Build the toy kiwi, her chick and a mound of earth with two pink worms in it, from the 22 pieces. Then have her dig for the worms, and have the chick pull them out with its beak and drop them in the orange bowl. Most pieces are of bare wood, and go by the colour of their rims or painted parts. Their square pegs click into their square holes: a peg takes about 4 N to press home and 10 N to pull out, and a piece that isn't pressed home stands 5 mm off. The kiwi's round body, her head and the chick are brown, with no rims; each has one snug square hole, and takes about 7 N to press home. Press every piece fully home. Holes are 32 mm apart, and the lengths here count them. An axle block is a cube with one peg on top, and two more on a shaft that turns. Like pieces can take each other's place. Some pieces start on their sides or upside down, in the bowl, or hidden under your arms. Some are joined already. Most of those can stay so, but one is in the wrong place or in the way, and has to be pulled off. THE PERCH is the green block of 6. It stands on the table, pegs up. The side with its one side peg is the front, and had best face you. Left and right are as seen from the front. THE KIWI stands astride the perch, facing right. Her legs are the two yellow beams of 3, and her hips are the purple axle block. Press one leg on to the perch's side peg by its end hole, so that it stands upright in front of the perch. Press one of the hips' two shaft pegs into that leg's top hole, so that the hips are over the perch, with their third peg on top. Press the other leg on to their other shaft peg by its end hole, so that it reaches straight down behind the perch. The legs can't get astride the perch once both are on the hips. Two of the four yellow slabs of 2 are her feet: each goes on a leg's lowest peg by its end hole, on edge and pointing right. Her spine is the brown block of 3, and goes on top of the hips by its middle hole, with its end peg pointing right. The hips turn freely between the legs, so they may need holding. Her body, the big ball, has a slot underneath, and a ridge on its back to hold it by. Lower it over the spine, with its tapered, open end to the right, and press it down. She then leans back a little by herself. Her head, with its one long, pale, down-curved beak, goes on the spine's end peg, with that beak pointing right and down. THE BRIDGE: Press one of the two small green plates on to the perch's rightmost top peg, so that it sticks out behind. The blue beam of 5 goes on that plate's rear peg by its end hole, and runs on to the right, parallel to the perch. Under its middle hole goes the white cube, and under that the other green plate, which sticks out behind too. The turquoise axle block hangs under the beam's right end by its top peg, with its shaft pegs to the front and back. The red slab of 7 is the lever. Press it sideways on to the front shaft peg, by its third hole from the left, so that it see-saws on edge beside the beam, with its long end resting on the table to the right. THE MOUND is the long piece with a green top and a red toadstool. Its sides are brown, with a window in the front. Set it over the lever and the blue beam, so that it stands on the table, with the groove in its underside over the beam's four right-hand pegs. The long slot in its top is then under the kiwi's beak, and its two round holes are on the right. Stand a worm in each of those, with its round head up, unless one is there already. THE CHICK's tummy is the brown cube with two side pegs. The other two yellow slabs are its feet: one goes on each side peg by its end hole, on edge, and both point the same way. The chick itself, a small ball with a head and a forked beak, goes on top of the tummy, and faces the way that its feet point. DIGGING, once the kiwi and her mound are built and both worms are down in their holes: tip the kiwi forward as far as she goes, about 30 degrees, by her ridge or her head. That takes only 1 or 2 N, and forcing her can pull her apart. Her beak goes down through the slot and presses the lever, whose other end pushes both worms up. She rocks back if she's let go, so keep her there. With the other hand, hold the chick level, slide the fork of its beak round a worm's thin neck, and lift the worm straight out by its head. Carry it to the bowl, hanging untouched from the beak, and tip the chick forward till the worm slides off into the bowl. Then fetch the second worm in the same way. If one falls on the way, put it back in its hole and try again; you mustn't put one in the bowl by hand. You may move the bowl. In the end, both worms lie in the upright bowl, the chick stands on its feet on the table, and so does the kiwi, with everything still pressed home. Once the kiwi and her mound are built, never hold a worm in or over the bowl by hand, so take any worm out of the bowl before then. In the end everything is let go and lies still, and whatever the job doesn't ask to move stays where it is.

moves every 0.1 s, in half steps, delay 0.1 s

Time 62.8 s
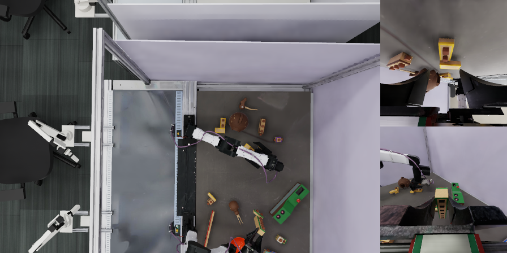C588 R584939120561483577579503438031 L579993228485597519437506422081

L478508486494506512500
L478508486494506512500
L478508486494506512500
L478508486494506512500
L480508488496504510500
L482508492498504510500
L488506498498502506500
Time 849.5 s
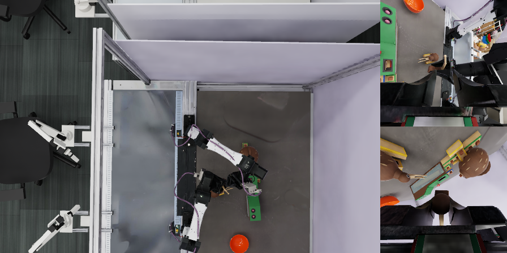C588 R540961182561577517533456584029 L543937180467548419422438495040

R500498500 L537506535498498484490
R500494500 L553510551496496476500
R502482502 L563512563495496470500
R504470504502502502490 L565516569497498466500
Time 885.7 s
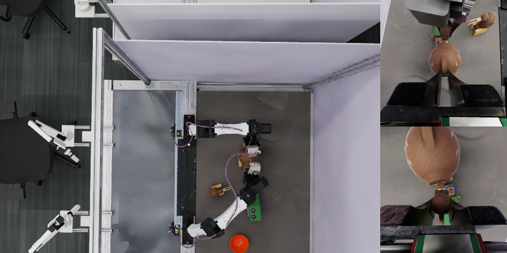C588 R574975195512581557599495486029 L574964226506555417400501493013

R496484500
R496486500
R496488500
R496488500
R496488500
R496488500
R496488500
R496488500
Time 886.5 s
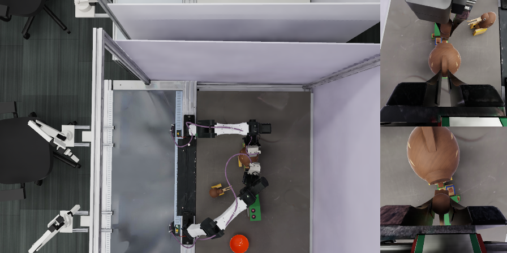C588 R574974195512581558599495486029 L574964226506555417400501493013

R498490500
R498494500
hold
hold
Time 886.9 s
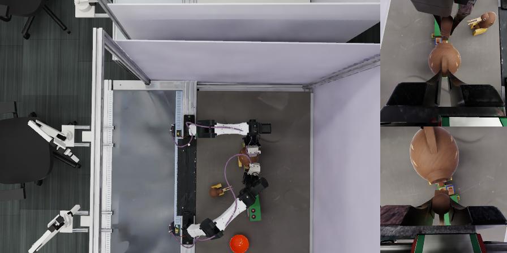C588 R574973195513580558599495486029 L574964226506555417400501493013

hold
R496502498
R492502496
R492502496
R492506496
R492516502
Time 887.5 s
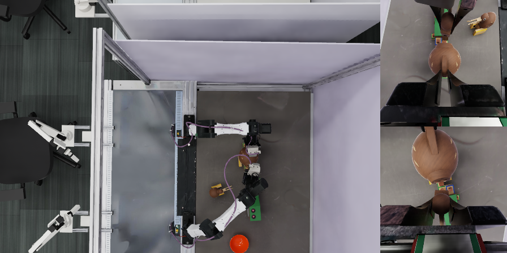C588 R574971195514580559599493486029 L574964226506555417400501493013

R492524508
R492528510
R494528512
R498528510
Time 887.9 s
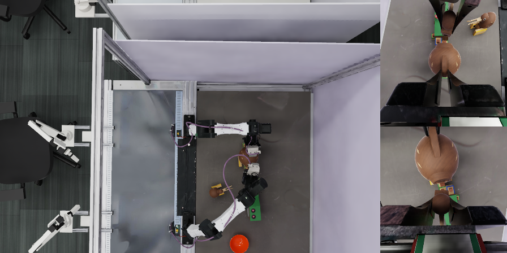C588 R573970196514579560599493487029 L574964226506555417400501493013

R500530508
R502528506
R504530506
R504528506
R504528504
R504528504
R504530504
R506528504
R506528504
R504528504
R504528504
R506528504
R506528504
R504528504
R504530504
R504530504
R504530504
R506528504
R506530504
R504528504
R506528504
R506528504
R506528504
R506528504
R506528504
R506528504
R506528498
R506528492
R506528490
R506528490
R506528490
R506528490
R506528490
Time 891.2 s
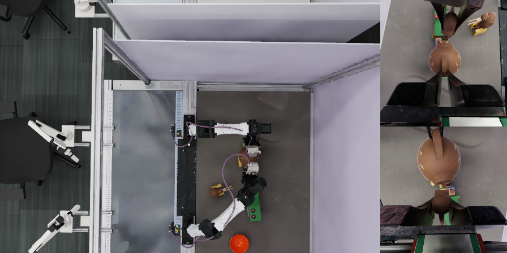C588 R572970197513579560599493488029 L574964226506555417400501493013

R504524492
R504518496
R506512498
R506510498
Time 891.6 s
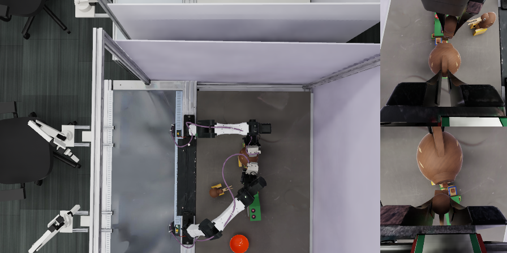C588 R572972196512580559599494488029 L574964226506555417400501493013

R504512498
R504512496
R504512496
R504512496
R504510496
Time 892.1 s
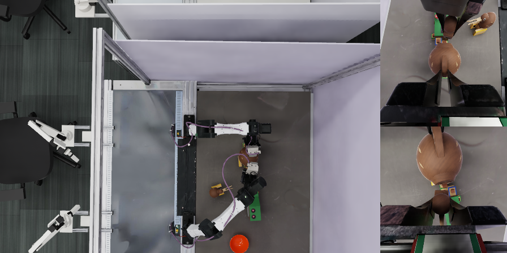C588 R572972196512580559599494488029 L574964226506555417400501493013

R504510496
R504510496
R504510496
R504510496
R504510496
R504510496
R502506498
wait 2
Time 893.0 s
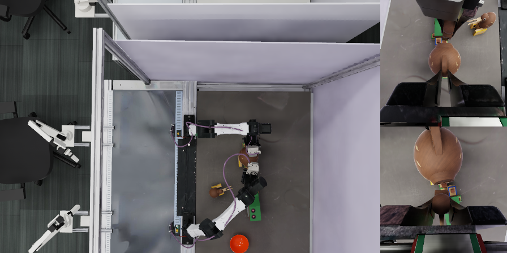C588 R572973196512580559599494487029 L574964226506555417400501493013

hold
R504492500
R508486500
R508486500
R508484500
R504482502
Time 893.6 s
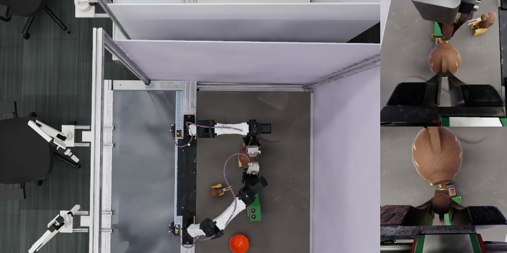C588 R573974196512581558599495487029 L574964226506555417400501493013

R502482506
R502484510
R498492510
R496496510
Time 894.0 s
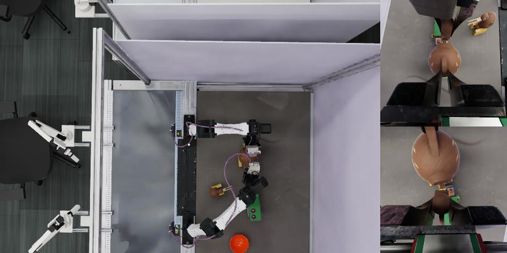C588 R574973196513580559599494487029 L574964226506555417400501493013

R496496510
R498492508
R498490506
R498490506
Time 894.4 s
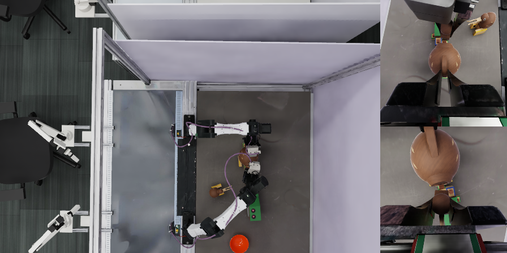C588 R574973197512580558599495487029 L574964226506555417400501493013

R498490506
R498490506
R498490506
R496490504
R496490504
R496492504
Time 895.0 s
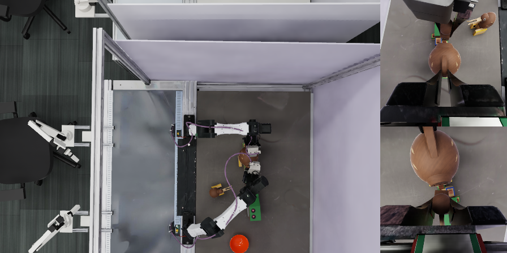C588 R574973197512580558599494487029 L574964226506555417400501493013

R496492504
R496492504
R496492504
R496492504
R496492504
R496492504
R496492506
R496494504
R496496504
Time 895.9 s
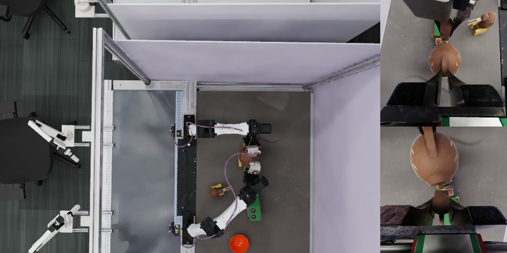C588 R574972197513580558599494486029 L574964226506555417400501493013

R496500502
R496500502
R496498502
R496498502
R496498504
R496500502
R496498502
R496498504502498502490
R496500506
R496500508
R496500510
R496502510
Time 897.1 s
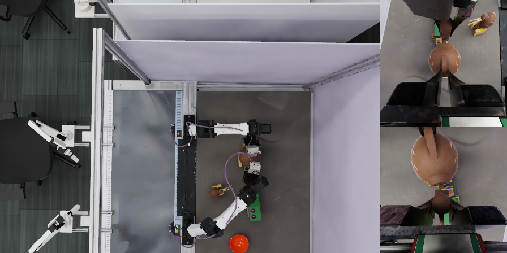C588 R574972197513580558599494486029 L574964226506555417400501493013

R494504512
R494504510
R492502510
R496502508
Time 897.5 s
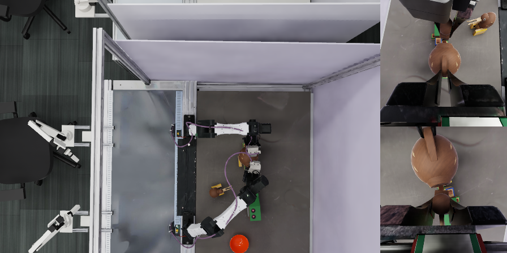C588 R574972198513580558599495486029 L574964226506555417400501493013

R498504506
R500506506
R500508504
R502508504
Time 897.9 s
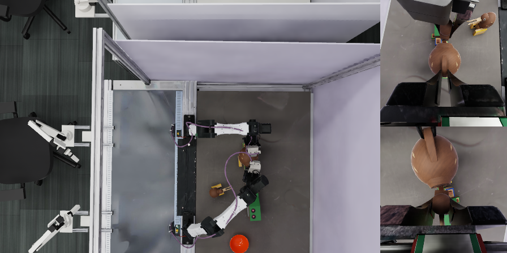C588 R574973198513580558599495486029 L574964226506555417400501493013

R504506504
R504506504
R506506504
R508508504
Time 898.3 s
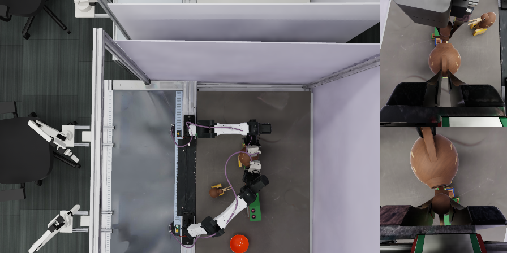C588 R575973198512581558599495486029 L574964226506555417400501493013

R508510504
R508510504
R508510504
R508510504
R508510504
R506510506
R504510508
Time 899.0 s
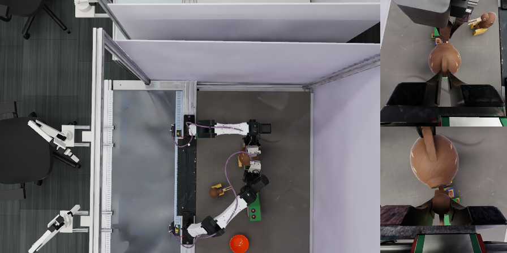C588 R575973198512580558599496486029 L574964226506555417400501493013

R504510508
R504510506
R506508506
R506510506
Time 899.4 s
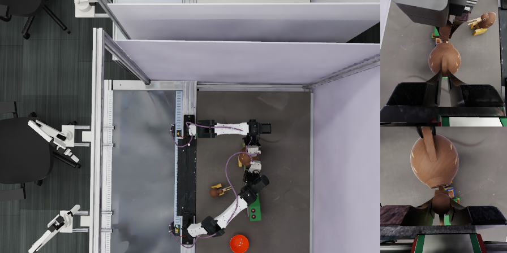C588 R575973198511580559599496486029 L574964226506555417400501493013

R506510504
R506510504
R502504504
R498498504
R496496506
R496494506502498498490 L500502500
R494492508 L498504500
R492492512504496498490 L498504500504502502490
R492490514504496498490 L498506500
R492490516506496498490 L498506500
R490490518506496498490 L498508500
R490490520506496498490 L496508500
R490490522506494498490 L496510500
R492490522508494498490 L496510500
R492492522508494498490 L496510500
R494492522508494498490 L496510500
R496494522506496498490 L496510500
R496496522506496498490 L496510500
R498496520506496498490 L496510500
R500498518506496498490 L496510500
R500498518506496498490 L496510500
R498498520506496498490 L496510500
R498498520506496498490 L496510500
R498498520506496498490 L496510500
R498498520506496498490 L496510500
R498498520506496498490 L496510500
R498498518506496498490 L496510500
R498498518506496498490 L496510500
R498498518506496498490 L496510500
R500498518506496498490 L496510500
R498498508504498498490 L498504500
R498498500502498498490 L500502502502500500490
R498498496500500498490 L500500502
R498498492
R496496490
R494492490
R492490490
R490490492
R490490494
R490490498
R490492500
R490492502
R490492504
R490492504
R490492504
R490492504
R490492504
R490492504
R490492504
R490492504
R490492504
R490492504
R490492504
R496496504 L500502502
R500502506502500498490 L498504500
R502504510 L498506500504502502490
R504506512 L498506500
R504506514504496498490 L496508500
R504506516508494498490 L496510500
R504506518510490498490 L496510500
R506506518514486498490 L496510500
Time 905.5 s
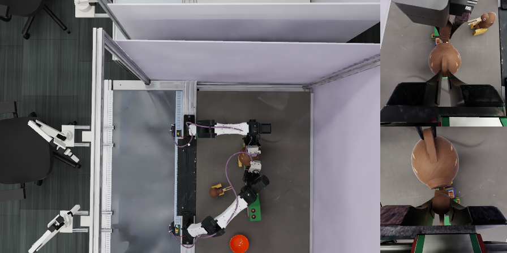C588 R574973199510580560599497487029 L574964226506555417400501493013

R506506512514486500490 L496510500
R506506512518482500490 L496510500
R506506512520480500490 L496512500504502504490
R504506514522478500490 L496512500504502504490
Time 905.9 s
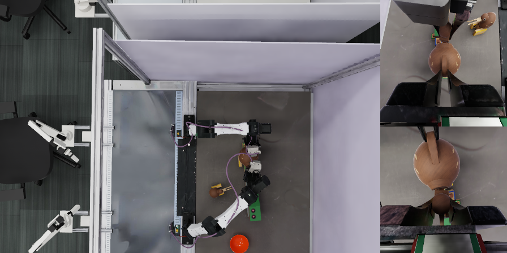C588 R575973200507578563600498491029 L574964226506555417400501493013

R502504516524478500490 L494512500504502504490
R500504516524478500490 L494512500504502504490
R500502518524478500490 L494512500504502504490
R498500518522478500490 L494514500504502504490
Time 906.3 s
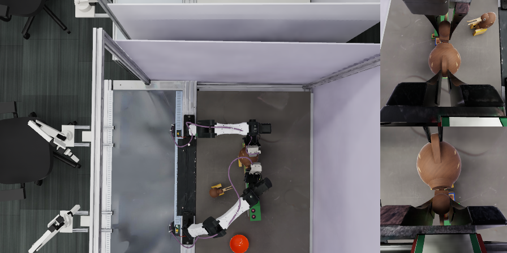C588 R575973200501572569600501498029 L574964226506555417400501493013

R496500520522480500490 L494514500506502504490
R494498522522480500490 L494514500506502506490
R492498522522482500490 L494516500506502506490
R492496522522482500490 L494516500506502506490
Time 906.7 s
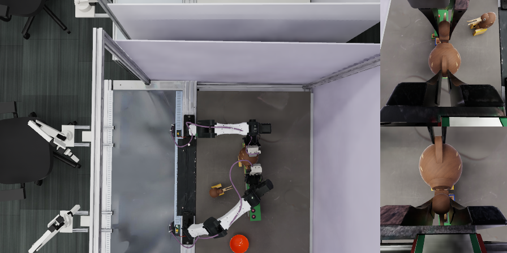C588 R575973200497569572600501503029 L574964226506555417400501493013

R492496522518484500490 L494516500506502506490
R492496522516486500490 L494516500506502506490
R492496522514488500490 L494516500506502506490
R492496522514488498490 L494516500506502506490
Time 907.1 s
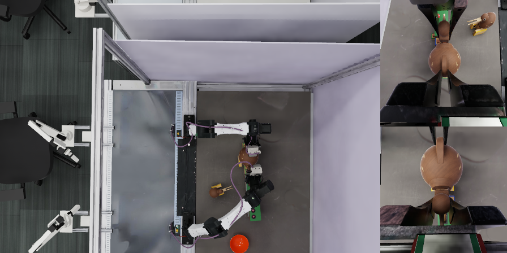C588 R575974200495567574600502505029 L574964226506555417400501493013

R492496520512488498490 L494516500506502506490
R492496520512488498490 L494516500506502506490
R492496520512490498490 L494516500506502506490
R492496520512490500490 L494516500506502506490
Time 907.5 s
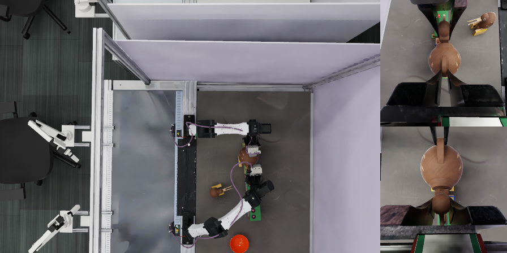C588 R575974200494567574600502506029 L574964226506555417400501493013

R492494520512490500490 L494516500506502506490
R492494516510492498490 L494516500506502506490
R492494514508492498490 L494516500506502506490
R492494512508492498490 L494516500506502506490
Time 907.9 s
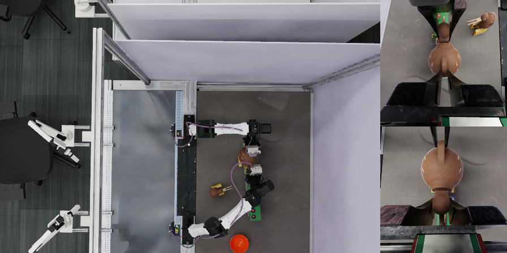C588 R575974201493565575600502507029 L574964226506555417400501493013

R492494512508492498490 L494516500506502506490
R488490524510490498490 L492520500506502508490
R485488536512488498490 L488526498506504510490
R483484542514488500490 L486530498508504512490
R481482548516486502490 L484536496508504514490
R479482550518484498490 L484536496510504514490
R479482550518484494490 L484538496510504514490
R479480550520484490490 L484538496510504514490
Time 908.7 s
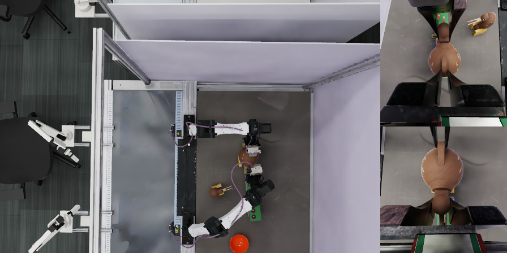C588 R575974201492565575600503508029 L574964226506555417400501493013

R479480550520482488490 L484538496510504514490
R479482550520484492490 L484538496510504514490
R479482550518484494490 L484538496510504514490
R485486540514488496490 L486530498508504510490
R487488530512490496490 L490524498508502508490
R490490524510492496490 L492518498506502506490
R492492520508494496490 L494516500506502506490
R492492520508494496490 L494514500506502506490
R494494514506494496490 L496512500506502504490
R496496510504496498490 L496508500504502502490
R498498504502498498490 L498504500
R500500498 L500500502504500500490
R500500498500500498490
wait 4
R500500500500500498540
R500498500500500500540
R500498500500500500540
R496502494498500504507
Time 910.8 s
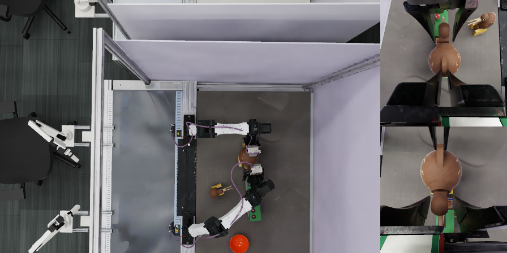C588 R575973202493564576600501508066 L574964226506555417400501493013

R494504490
R494504490
R494498484
R494494480496500504500
R495480466
R495468456
R489438448498504500500
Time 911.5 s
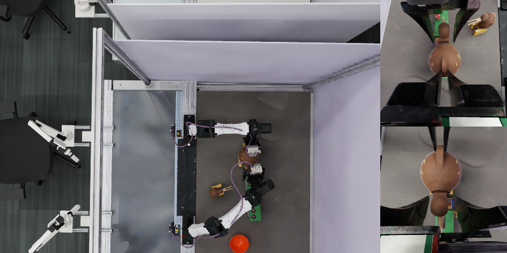C588 R575973203493564576600500508070 L574964226506555417400500493013

R485408444502504494500
R473374451504508486500
R461350457506512480500
R441368465500518486500
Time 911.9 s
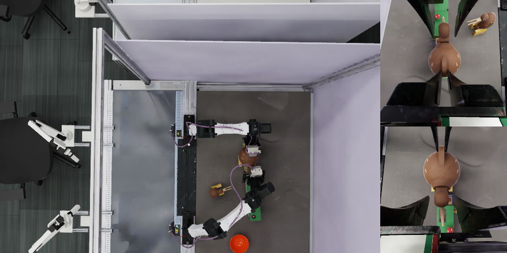C588 R575966199496564577600497507070 L574964226506555417400500493013

R427404467492526494500
R409462474482534508500
R403502474474542516500
R407520466470550521500
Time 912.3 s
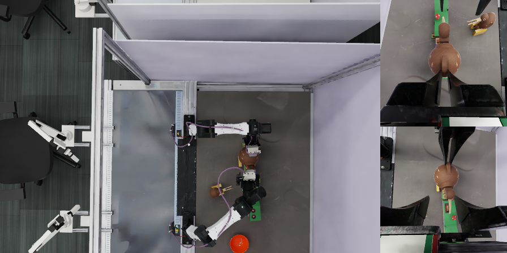C588 R564951199505564577600491500070 L574964226506555417400500493013

R417518458470556517500
R447504457478548510500
R449500451480550506500
R447502445482554504500
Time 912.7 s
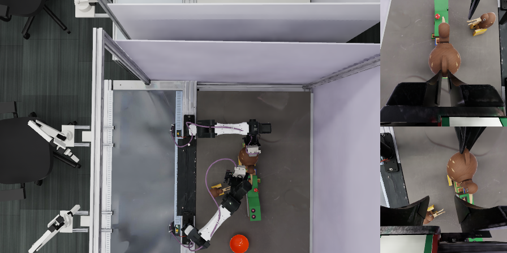C588 R550956198512574567599499484070 L574964226506555417400500493013

R453506447484546504500
R443504447486548500500
R447502443486554498500
R461502445488546496500
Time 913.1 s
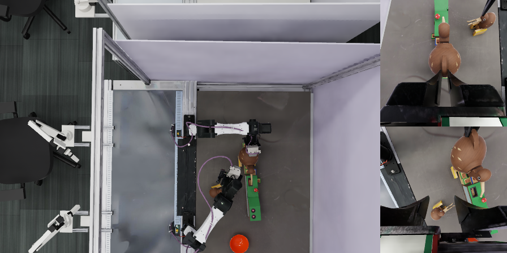C588 R541958194520579558595499468070 L574964226506555417400500493013

R457502441490550494500
R459504431492556492500
R450514417492564488500
R446510417496564486500
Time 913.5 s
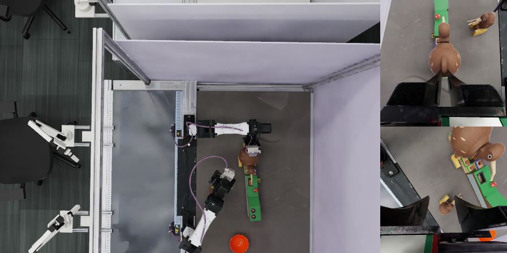C588 R532961189531581550587497452070 L574964226506555417400500493013

R458506415502568480500
R472506413508570476500
R482506412511570472500
R488504412515568470500
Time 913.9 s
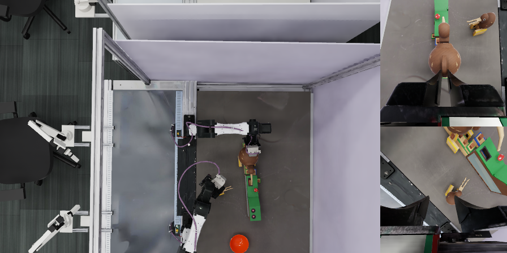C588 R520964181545579541574492433070 L574964226506555417400500493013

R498500416521566468500
R504500416525564466500
R511510424527558465500
R517518432527554465500
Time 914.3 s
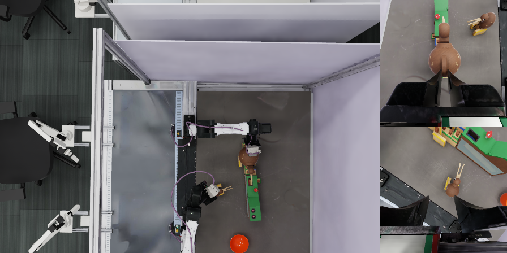C588 R515967172561570536557493418070 L574964226506555417400500493013

R521540444525546468500
R525550454523538472500
R527544461519532474500
R527532469518526478500
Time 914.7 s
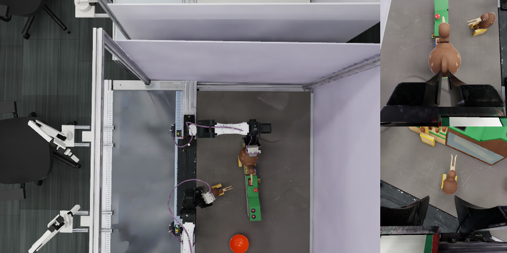C588 R513976165572561532544496410070 L574964226506555417400500493013

R526520478516522480500
R524518478512518482500
R521516474508516484500
R521512474504514484500
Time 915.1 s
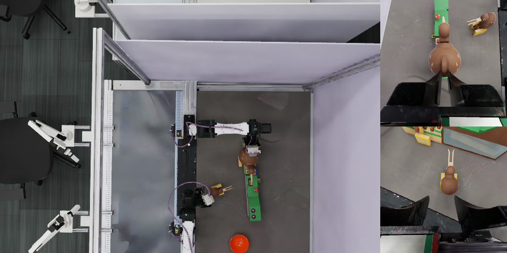C588 R514982165576556533539501408070 L574964226506555417400500493013

R521508474502514486500
R519508472500512486500
R519510470500512486500
R519514466498512486500
